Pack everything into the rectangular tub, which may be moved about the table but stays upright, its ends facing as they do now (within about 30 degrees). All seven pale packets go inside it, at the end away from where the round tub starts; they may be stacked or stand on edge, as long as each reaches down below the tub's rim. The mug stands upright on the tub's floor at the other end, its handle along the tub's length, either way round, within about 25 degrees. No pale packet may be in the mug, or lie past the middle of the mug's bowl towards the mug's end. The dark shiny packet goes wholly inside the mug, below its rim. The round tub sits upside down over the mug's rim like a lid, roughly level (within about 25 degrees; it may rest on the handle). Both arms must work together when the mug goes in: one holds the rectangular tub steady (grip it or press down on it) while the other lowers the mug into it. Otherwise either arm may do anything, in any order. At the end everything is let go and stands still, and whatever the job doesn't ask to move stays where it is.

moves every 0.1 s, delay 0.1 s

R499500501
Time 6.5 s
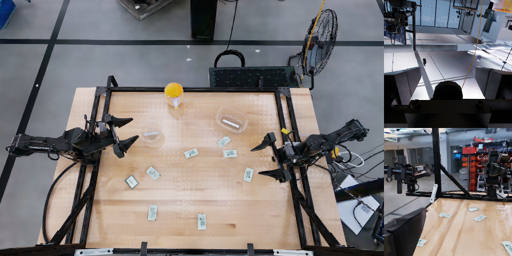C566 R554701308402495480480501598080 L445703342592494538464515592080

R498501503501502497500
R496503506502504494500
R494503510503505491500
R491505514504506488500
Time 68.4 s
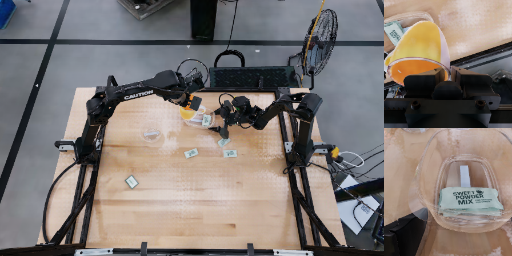C566 R520750372416552515517500599076 L488718380507592539406493534007

L508502494505489495493
L507501495504491496493
L505501496503493497493
L503500498502496498493
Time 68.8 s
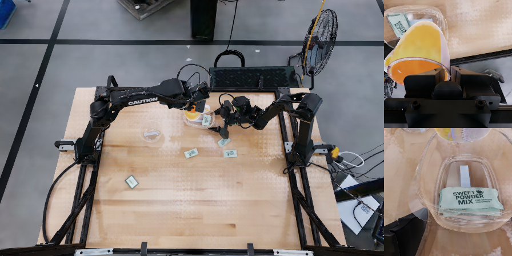C566 R520750372416552515517500599076 L492719378506588546402496520007

hold
hold
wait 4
L500506500
L500512500
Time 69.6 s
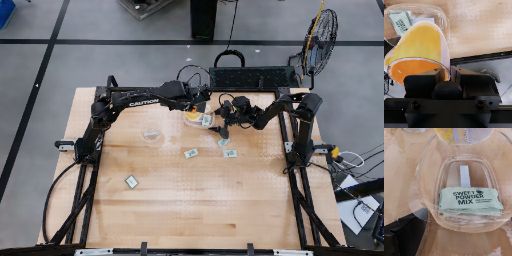C566 R520750372416552515517500599076 L492720377506588548401497517007

L500515500
L501513500
L500513501
L501514500
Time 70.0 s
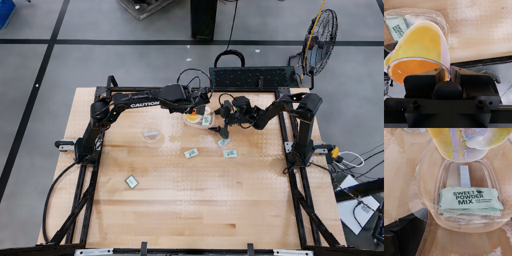C566 R520750372416552515517500599076 L492725377506588548401497517007

L500516500
L501512500
L500511500
L500510500
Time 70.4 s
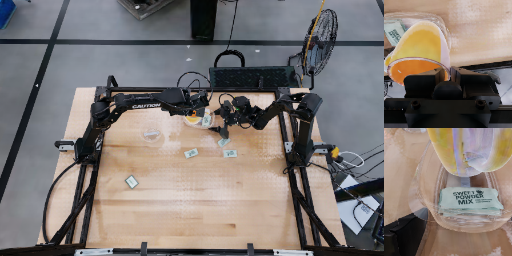C566 R520750372416552514517500599076 L492730378506588548401497517007

L500510500
L500509500
L500506499500500500523
L500503499500500500523
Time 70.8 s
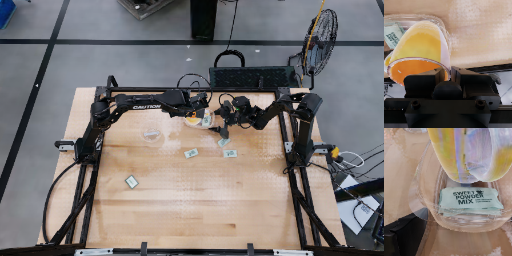C566 R520750372415552514516500599076 L492733378506587548401498517009

L500503499500500500519
L500503499
hold
hold
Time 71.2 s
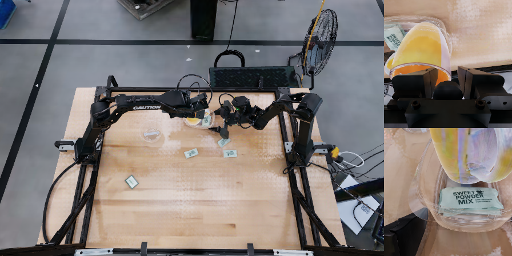C566 R520750372416552514517500599076 L492734378507587549401498517029

hold
R500500501500500500514
R500500500501500500505
hold
hold
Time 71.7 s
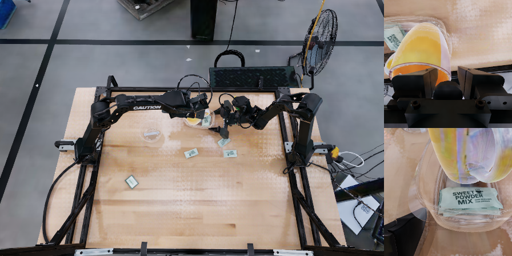C566 R520750372416552515517500599079 L492734378506587549401498517029

hold
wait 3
R506498499
R511495499
R514494498
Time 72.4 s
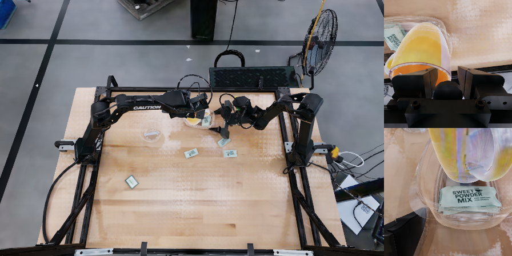C566 R522750372416552515517499598079 L492734378507587549401498517029

R511496498
R507492499
R505487499
R505486499
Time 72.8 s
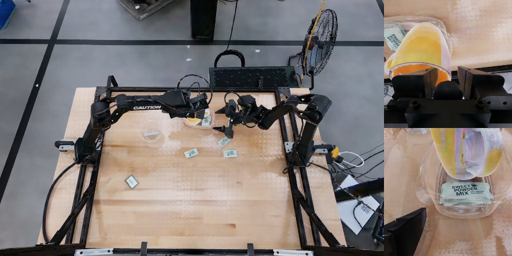C566 R525747372416551515517499598079 L492734378507587549401498517029

R505490499
R504489499499500500477
R504487499499501499477
R504485498500500499485
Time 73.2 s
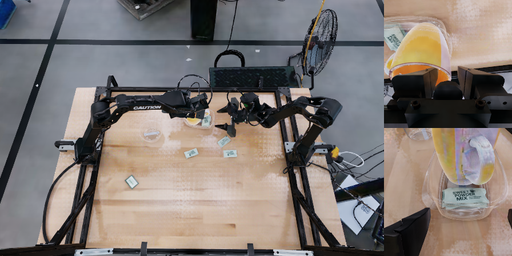C566 R527742371416552515518500598065 L492734378506587549401498517029

R503488500
R503489500 L499494499
R503487499 L499489496
R504485499 L500485495
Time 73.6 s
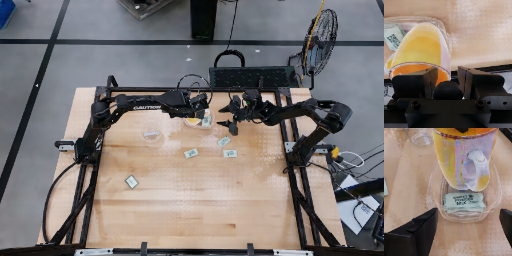C566 R529737371416552515518500598056 L492733377506587548402497517029

R503488500 L500488496
R503488500 L499487497
R503487499 L500486496
R504484499 L500485495
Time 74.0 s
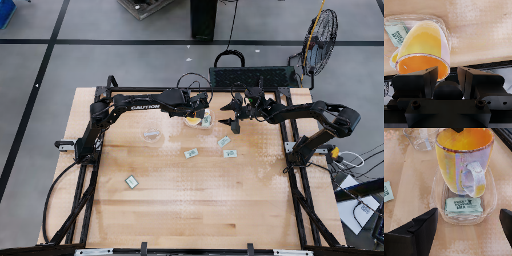C566 R530732371416552515518500598056 L492728376506587548402497517029

R503488500 L500488496
R503489499 L500488497500500500532
R503487499 L499486496500500500532
R504485499 L499484495500500500521
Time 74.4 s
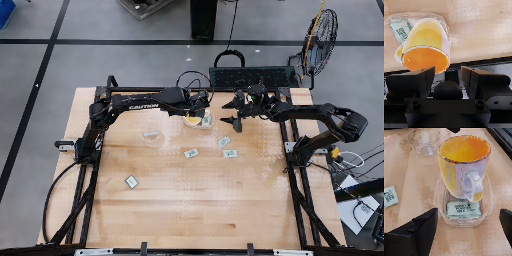C566 R531727370416552515518500598056 L492723374506587548402497517048

R503488499 L500489496500500500505
R501494500 L500493498
R500498500
hold
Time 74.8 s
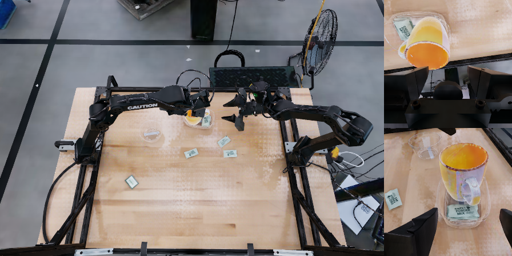C566 R532723370416552515518500598056 L491719373506587548402497517061

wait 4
L500501498499501500500
L501504489499506503500
L500509477498512507500
L499514465496519510500
L496518455495525513500
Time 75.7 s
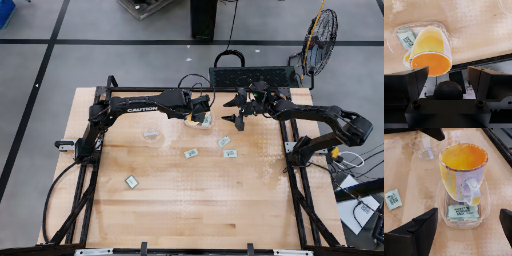C566 R532723370416552515518500598056 L491721367506589546404492528061

L492521447495530515500
L487523440495534517500
L481524437495537519500
L475525436494539520500
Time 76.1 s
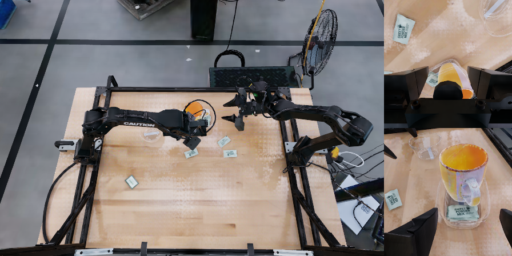C566 R532723370416552515518500598056 L487729345504593536428478566061

L468525437494541520500
L461525440494542520500
L457524444494543520500
L453522449494542520500
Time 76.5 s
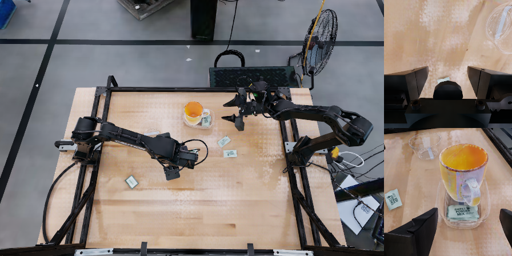C566 R532723370416552515518500598056 L473738320496596527483473595061

L450520456494540519500
L450518464495538517500
L452516471495535516500
L455513477495531515500
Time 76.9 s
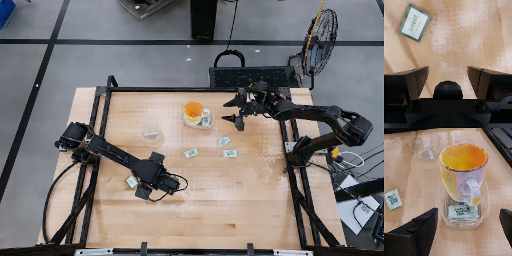C566 R532723370416552515518500598056 L453745304485596524541484590061

L460511483496526513500
L467509488497521510500
L476506492497516508500
L486503497498509505500
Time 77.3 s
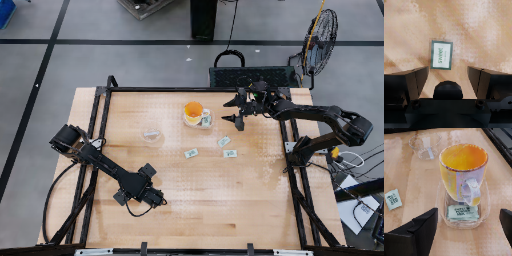C566 R532723370416552515518500598056 L438749298477594525570498571061

L494501499499503502500
hold
hold
hold
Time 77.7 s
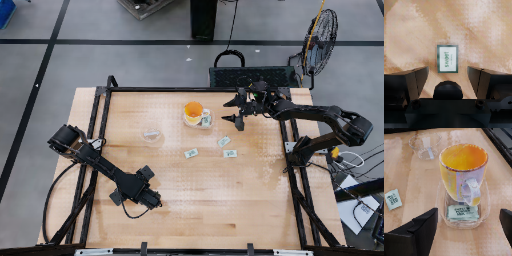C566 R532723370416552515518500598056 L435749298476594524574502568061

hold
R499502499500500499500
R497507498500499495500
R496513496501497490500
R494520493502494485500
R494525489503491480500
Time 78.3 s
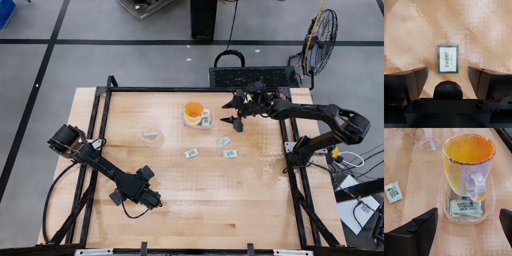C566 R531728368422562512513497599056 L435749298476594524574502568061

R496528487504489477500
R499530483505486474500
R503530480506483472500
R507527479506481472500
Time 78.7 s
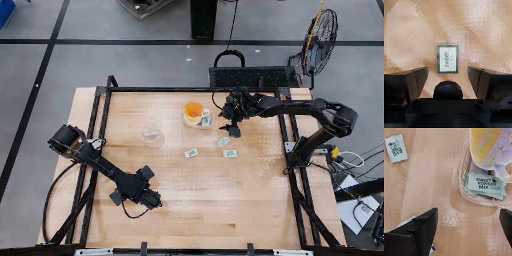C566 R530738363443582505494490599056 L435749298476594524574502568061

R510524479506479472500
R512519480506479473500
R514515481505479475500
R513510484504480478500
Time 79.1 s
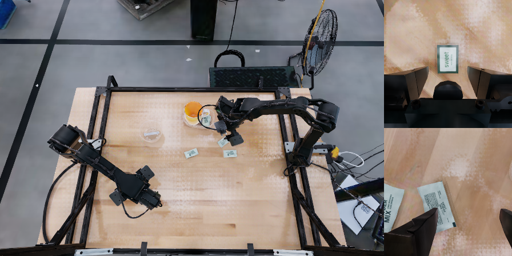C566 R534747354477597500461491592056 L435749298476594524574502568061

R512506488504482481500
R509503492503487486500
R505501495501492492500
R502500498500497497500
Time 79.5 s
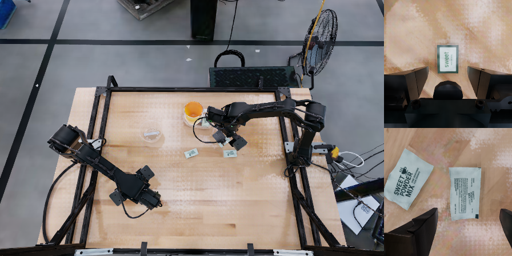C566 R538749349500600501440499580056 L435749298476594524574502568061

hold
hold
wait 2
R500506501 L500506500
R500512500500501500500 L500512500
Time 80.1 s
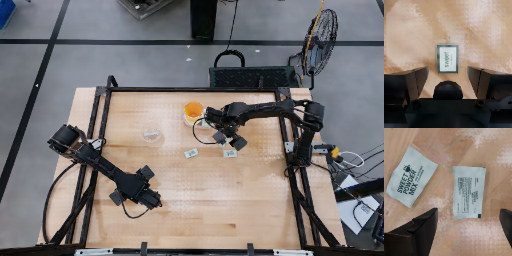C566 R538750349502600501439500579056 L435749298476594524574502568061

R500512500 L499512501
R500509500 L500508501
R500506500 L499506501
R500506500 L500506500
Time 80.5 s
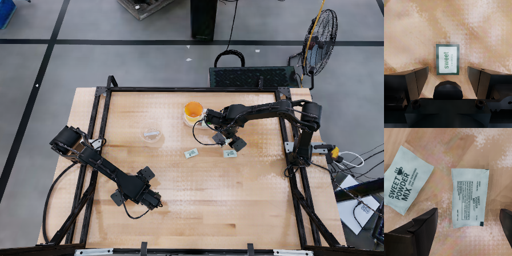C566 R538753349502600501440500580056 L435753298476594524574501568061

R500506500 L500506500
R501504500500501500471 L500504501501500500471
R501502500500501500471 L499501501501500500472
R500501500500501500482 L499500501501500500481
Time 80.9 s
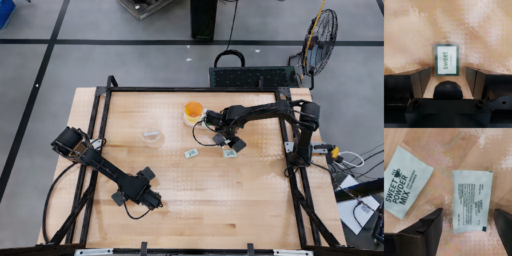C566 R538755349501600501440500580039 L435755298476594525574501567045

L501497498499500499495
L500498499
hold
R500496500500500500506 L500499500500500500506
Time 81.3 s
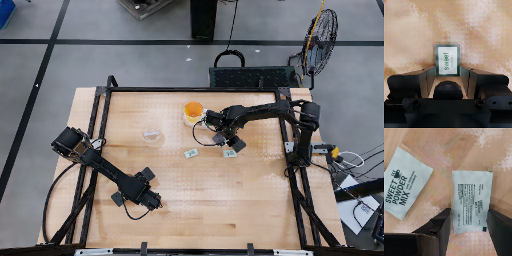C566 R538755349501600501440500580032 L435754298476594525574501567037

R501493500
R500491500
R500491500
R499491500
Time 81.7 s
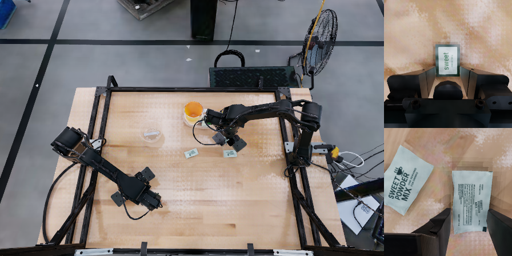C566 R538753349502600501440500580031 L435754298476594525574501567037

R500494500
R500492500 L500494500
R500490500 L499488500
R500488500 L499485501
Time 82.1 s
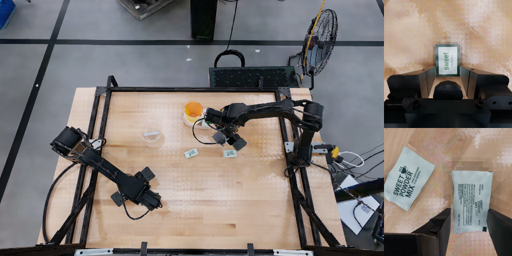C566 R538750349502600502440500580031 L435753297476594525574501567037

R500488500 L499486500
R500492500 L500492500
R500497500 L500497500
hold
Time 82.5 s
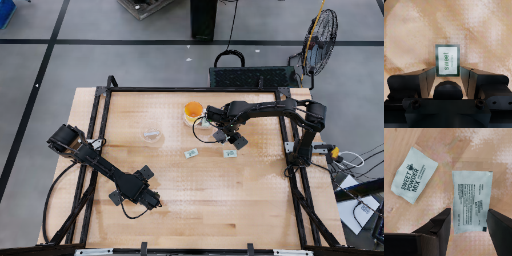C566 R538747349502600501440500580031 L435748298476594525574501567037

hold
R498497502500502500500
R492493507500510500500
R485487513500519501500
R480482518500527501500
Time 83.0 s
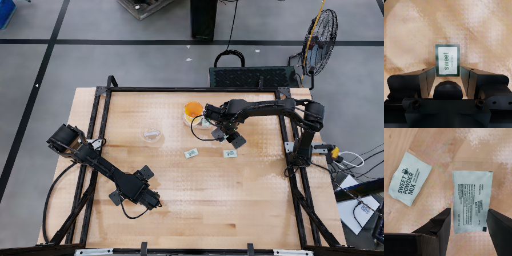C566 R536745351502600501447500585031 L435748298476594525574501567037

R479479522499532500500
R479478524499534501500
R482479524499533501500
R484481521500530501500
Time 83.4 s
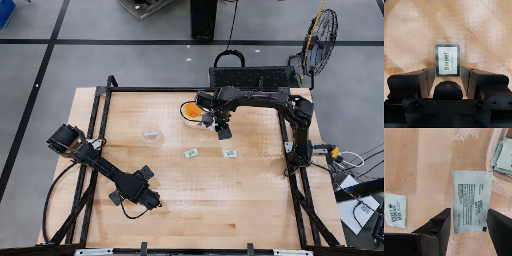C566 R528737360502600501489499599031 L435748298476594525574501567037

R489486517499524500500
R494491511500515500500
R498496504500505500500
hold
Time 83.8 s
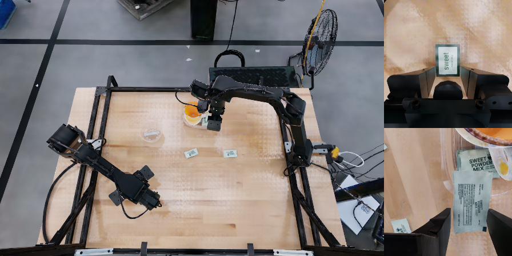C566 R524733366502600500518499598031 L435748298476594525574501567037

hold
hold
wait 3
R499506500
R498512501
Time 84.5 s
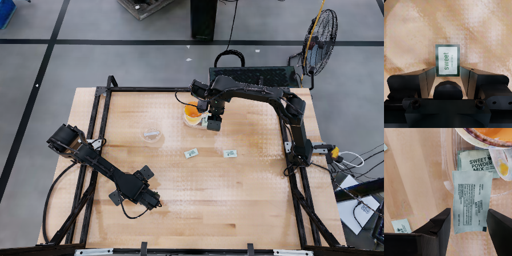C566 R524733366502600500517499598031 L435748298476594525574501567037

R497514501
R498509500
R497507500
R496507502
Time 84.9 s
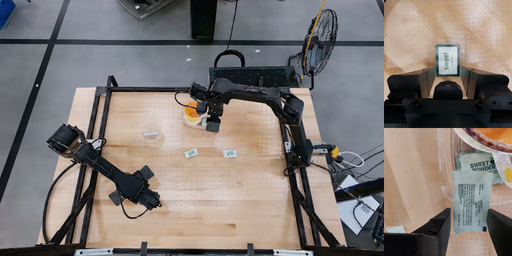C566 R523737366502600500517499598031 L435748298476594525574501567037

R495508502
R496507502
R496505502
R495504503
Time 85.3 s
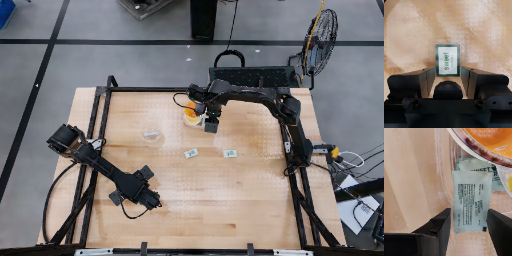C566 R522740367502600500517499599031 L435748298476594525574501567037

R496503501
R498501501500500500514
R500500500500500500509
R500500500500500500505
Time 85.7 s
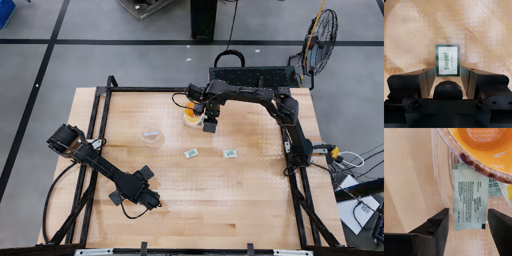C566 R521741367502600500517499598038 L435748298476594525574501567037

hold
hold
hold
R504496498
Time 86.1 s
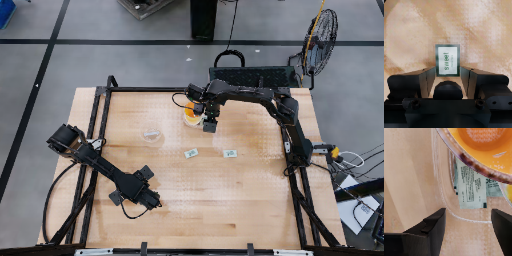C566 R521741367502600500517499598041 L435748298476594525574501567037

R507492496
R507488496500500500515
R506487497500500500515
R504490498500500500510
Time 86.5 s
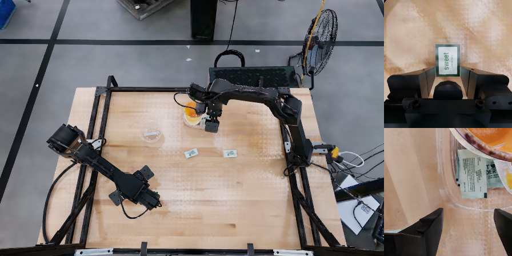C566 R523738366502600500517499598050 L435748298476594525574501567037

R501495499
hold
hold
hold
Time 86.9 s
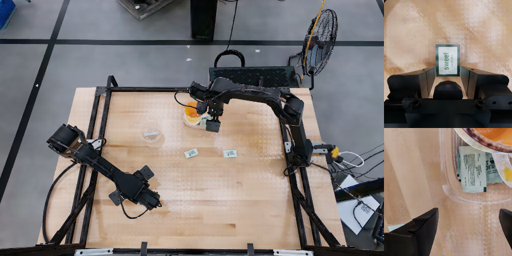C566 R523736366502600500517499599055 L435748298476594525574501567037

hold
R501500497
R504503489500499500500
R506507478500497500500
R511512468500495500500
R516515461500494500500
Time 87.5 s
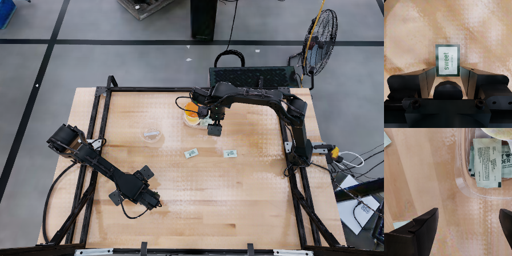C566 R525737360502600500514499599055 L435748298476594525574501567037

R522517458499494500500
R526518459499494500500
R529519461500494499500
R529518465500494499500
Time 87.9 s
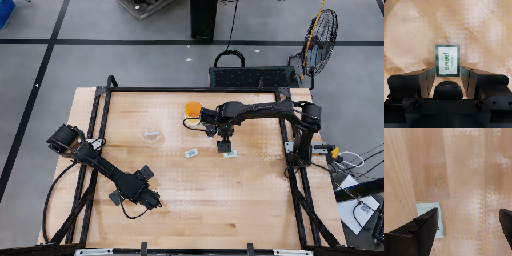C566 R534744344502600500506500600055 L435748298476594525574501567037

R528516471500494500500
R522513479500496500500
R514508488
R506503496
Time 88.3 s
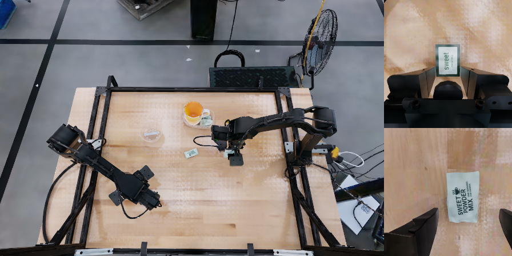C566 R544749333502600501499499600055 L435748298476594525574501567037

hold
hold
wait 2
L505499500500498499500
L518496502498493496500
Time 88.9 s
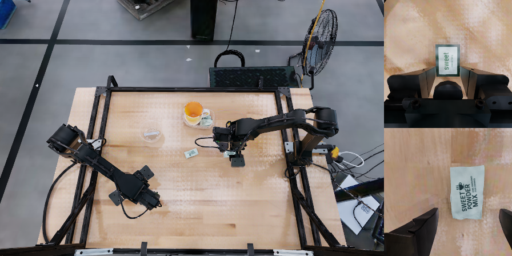C566 R545749333502600501499499600055 L435748297476594525574501567037

L536492506496486493500
L554487513494479490500
L567482523493474487500
L575476538492471484500
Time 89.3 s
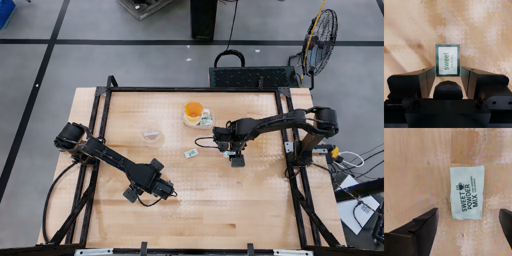C566 R545749333502600501499499600055 L451745301482597515557498582037

L577471554493468482500
L575467571494466481500
L566464584496466481500
L554463593497467481500
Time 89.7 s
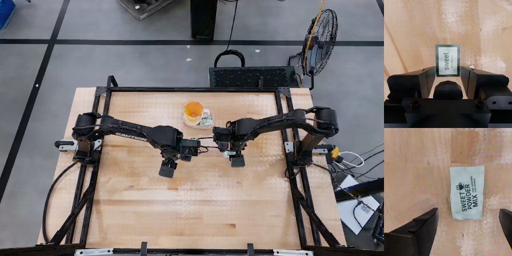C566 R545749333502600501499499600055 L482734324503600503515497599037

L540463596499470481500
L525466592500473483500
L514470580500478486500
L505477561501484490500
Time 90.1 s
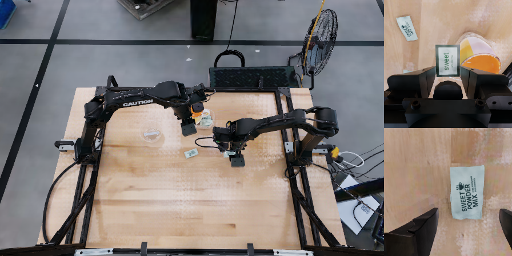C566 R545749333502600501499499600055 L498721361526596508473500596037

L502486536501490494500
L500495514500496498500
L501499502
hold
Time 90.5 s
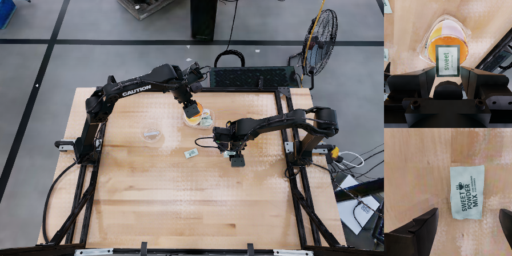C566 R545749333502600501499499600055 L499716374531594512461501592037

hold
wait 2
L502506500
L503512501
L503515501
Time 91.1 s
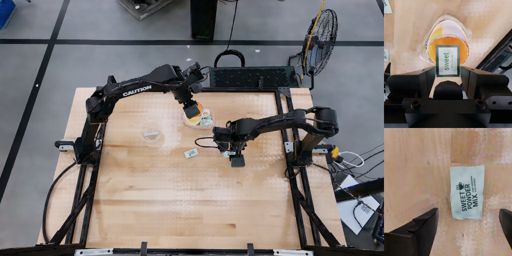C566 R545749333502600501499499600055 L499717374531594512462502592037

L503512501
R499504500500499501500 L503512501
R500508500 L503513501
R500510500500498500500 L503516501
